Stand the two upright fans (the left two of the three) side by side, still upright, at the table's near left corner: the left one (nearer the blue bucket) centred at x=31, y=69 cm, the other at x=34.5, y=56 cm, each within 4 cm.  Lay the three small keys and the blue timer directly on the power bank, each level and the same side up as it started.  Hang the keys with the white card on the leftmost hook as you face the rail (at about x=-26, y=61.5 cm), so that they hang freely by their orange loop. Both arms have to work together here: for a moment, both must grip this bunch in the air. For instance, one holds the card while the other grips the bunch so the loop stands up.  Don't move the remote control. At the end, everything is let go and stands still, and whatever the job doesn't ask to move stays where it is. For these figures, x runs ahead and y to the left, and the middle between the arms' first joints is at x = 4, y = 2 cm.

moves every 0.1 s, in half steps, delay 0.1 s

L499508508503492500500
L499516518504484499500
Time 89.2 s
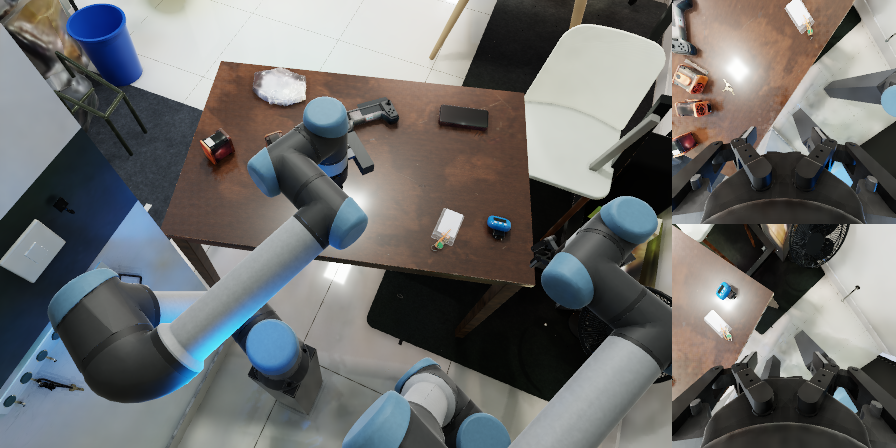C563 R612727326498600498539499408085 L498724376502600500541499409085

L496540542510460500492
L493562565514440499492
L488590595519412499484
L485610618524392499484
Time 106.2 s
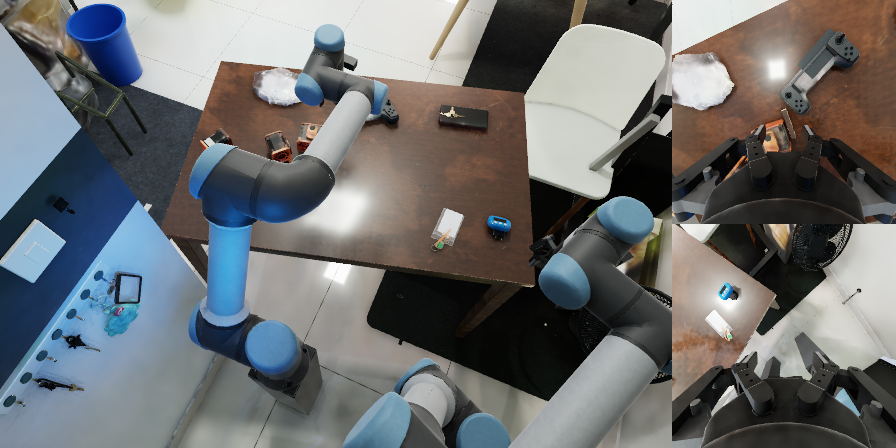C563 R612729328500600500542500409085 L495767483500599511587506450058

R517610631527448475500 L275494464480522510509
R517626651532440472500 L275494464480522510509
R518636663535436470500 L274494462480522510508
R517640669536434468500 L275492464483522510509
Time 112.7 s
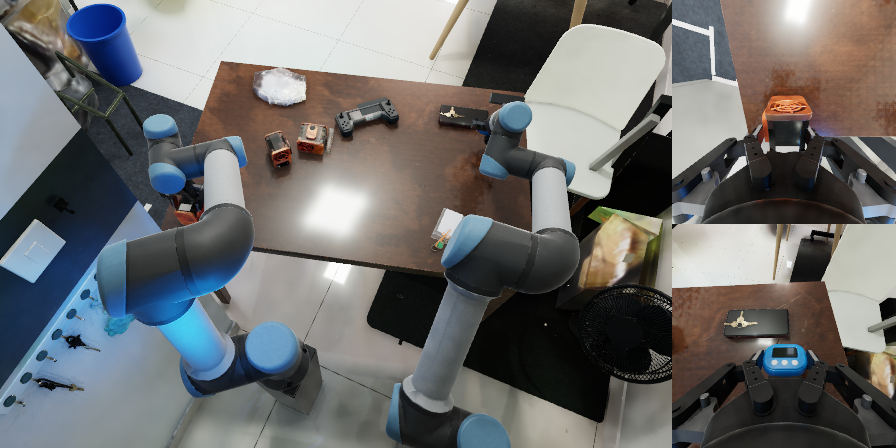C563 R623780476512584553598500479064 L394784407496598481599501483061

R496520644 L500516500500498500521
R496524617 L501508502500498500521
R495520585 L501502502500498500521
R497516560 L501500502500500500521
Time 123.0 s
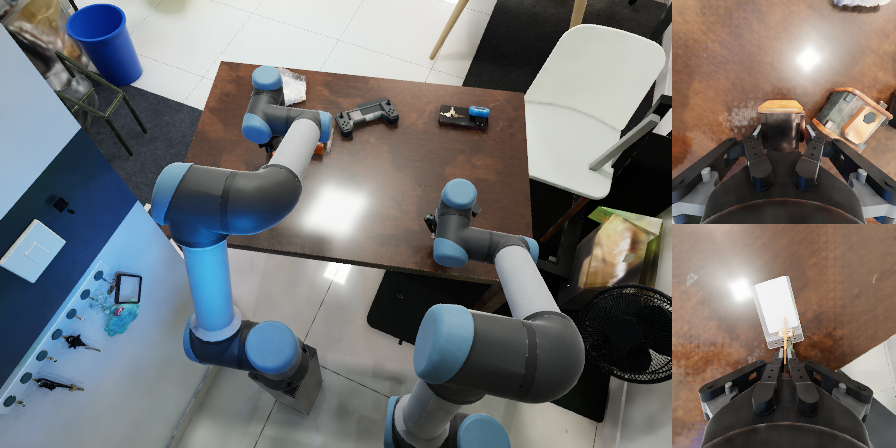C563 R576794384506600506572500430004 L458787462500600500593500537061

L497504500
L498504501
L498504501
L498504501
L498504501
R501490502 L498492501
R504478505 L497482500
R509448516 L495454494
R515418527 L495428489
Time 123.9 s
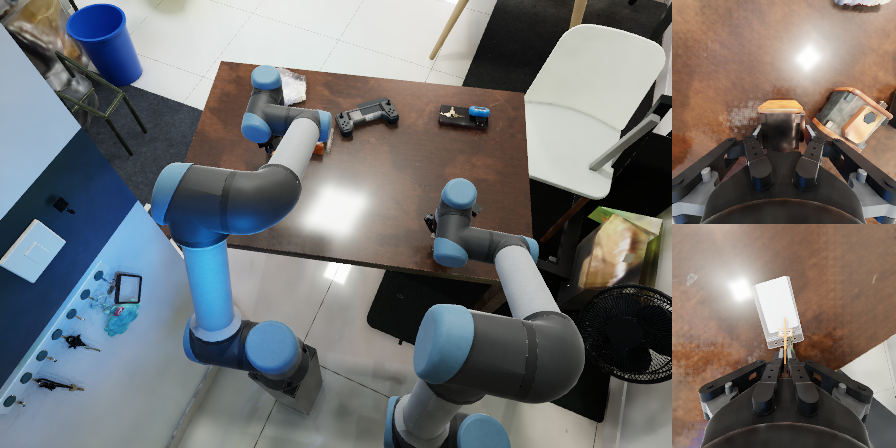C563 R576794384506600506572500430004 L457787462500600499593500537061

R515390534 L471428440501502502490
R512370541 L449436393503504500490
R506378538509480498496 L428456354503520500490
R499390536516458495496 L417472330503534500490
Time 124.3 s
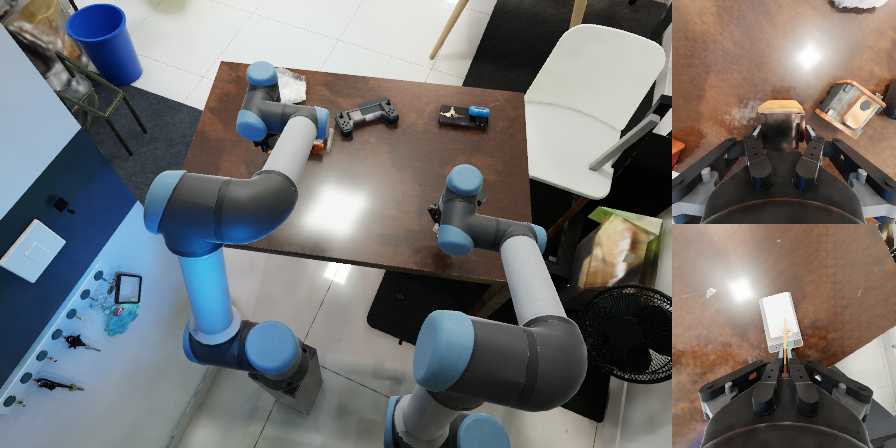C563 R577783387506600506572500430004 L455780456500600499593500536061

R492408530524434492496 L410484316502548499490
R489424525530414490496 L405490307502556499490
R485434523536402488496 L405494302502560499490
R481440521538396487496 L402494299502562499490
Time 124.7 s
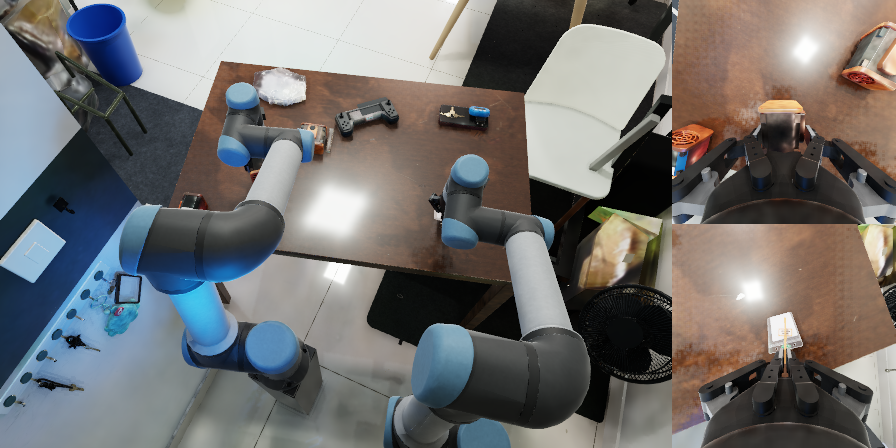C563 R577772391506599515586503449004 L444778434500600499598500519061

R480444520541392488496 L408500307503562500490
R477446519541392488496 L412506316503560500490
R476446518541390488496 L434528360503546500490
R473446517541390488496 L453548403503530500490
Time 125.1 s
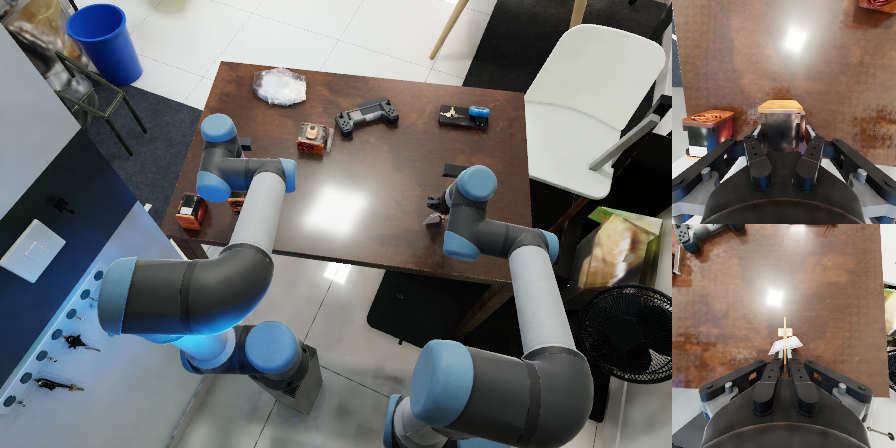C563 R574767394500595531600503492004 L433778411500600499600500494061

R473446517542390486496 L473554443502518499490
R470446517542390486496 L484554472502508499490
R470446517542390486496 L492542486
R470448517542390486496 L496530495
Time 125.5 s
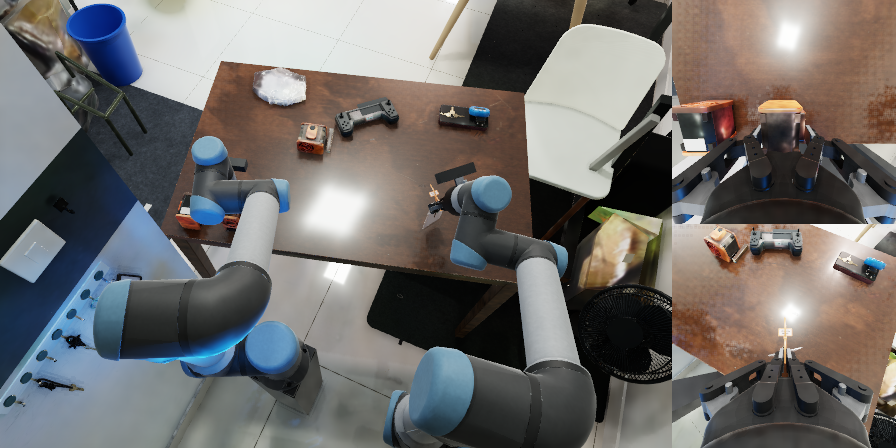C563 R571761396486589543593496537004 L429784402501600499599499484061

R470448517542390486496 L499518498501500502521
R471448514542390489496 L498510501501500502521
R471446514542390489496 L498504501501500502521
R472444516542390489496 L498502501501500502521
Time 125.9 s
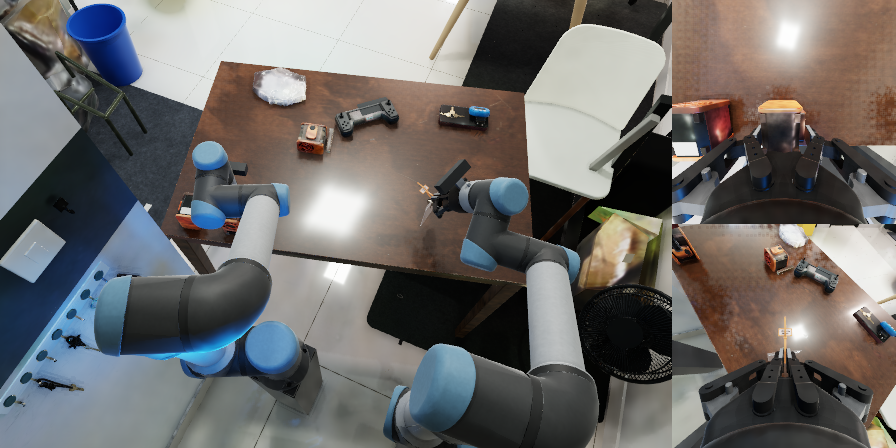C563 R567756398469583547566483573004 L428787401501600499599499484062

R472446516542390489496 L498500501500500500519
R472446516542392489496
R472448516542392489496
R473448515542392489496
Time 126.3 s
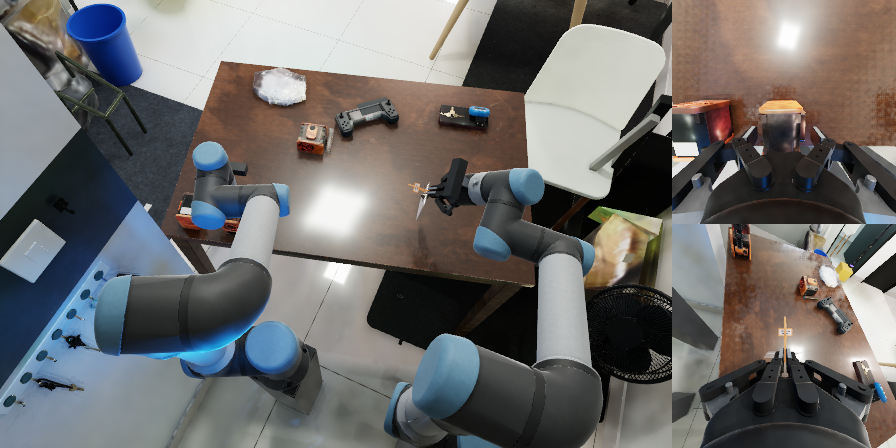C563 R563751399452577541525467591004 L428787401500600500599500484082

R473450515542392489496
R475450513542394489496
R477454512537404490496
R478458511533414491496
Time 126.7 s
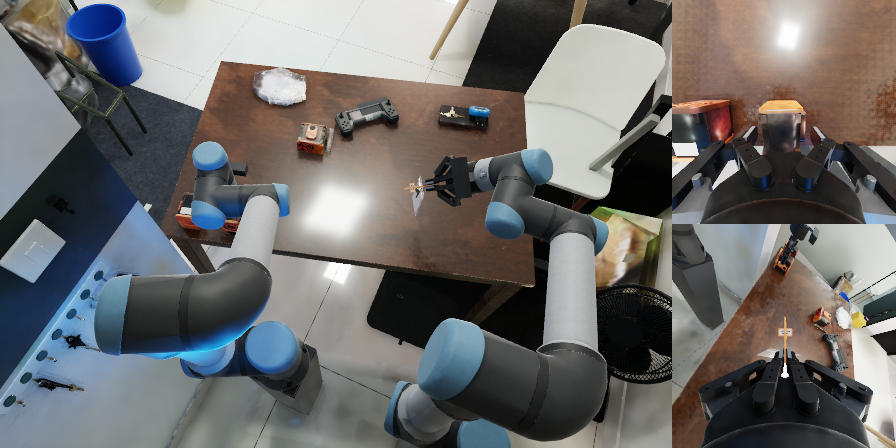C563 R560745401440574529482452586004 L428787401500600499599500484082

R483466507525434494496
R486474505519450496496
R492482503512468496496
R495488504506482498496
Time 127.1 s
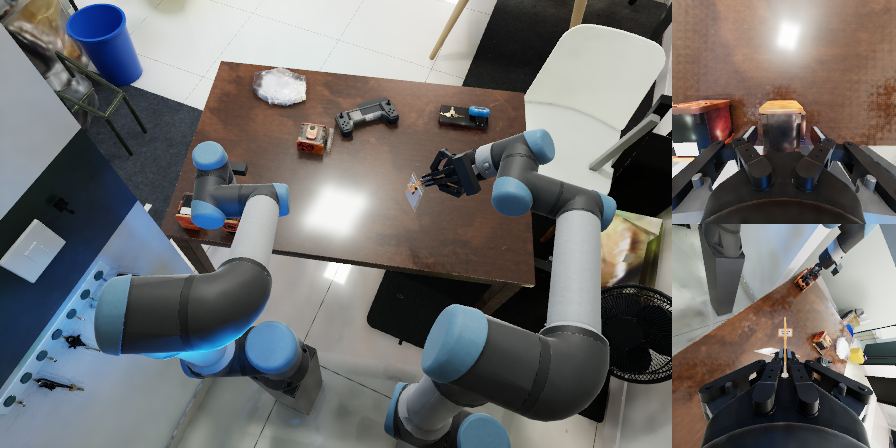C563 R558742402435573518457444571004 L428787401500600499599499484082

R497492502504490499496
R498494501
R500494500
R500494500
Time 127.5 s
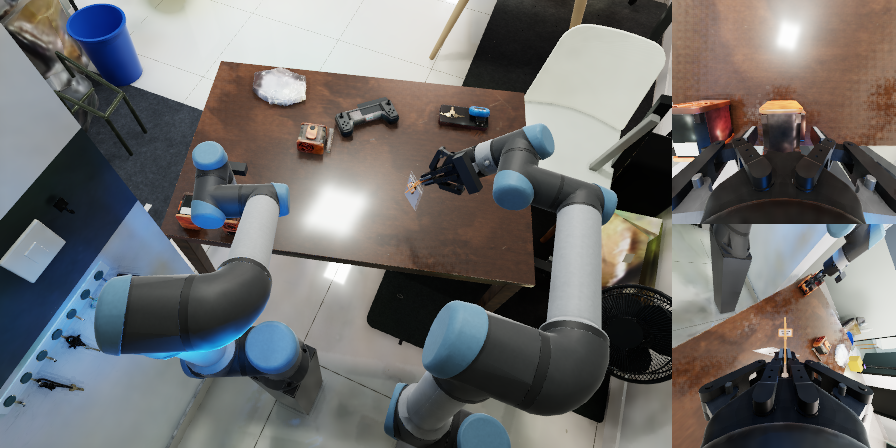C563 R557741402434573515452443567004 L428787401501600499599499484082

R500496500
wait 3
L500488500
L502478499
L502444499
